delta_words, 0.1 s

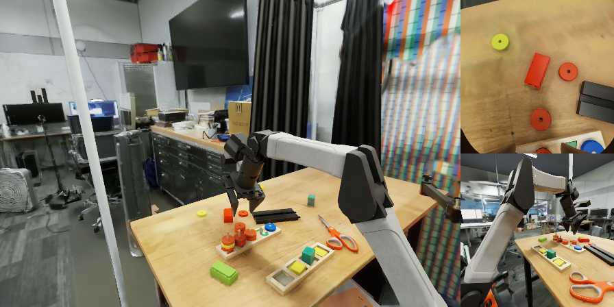R 31 350 650, -23 86 45, 92 5 38, 57. Camera 433, -1 24 97, 100 2 0

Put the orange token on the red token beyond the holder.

R right 1 down 6 away 1 tipright 1 close 1
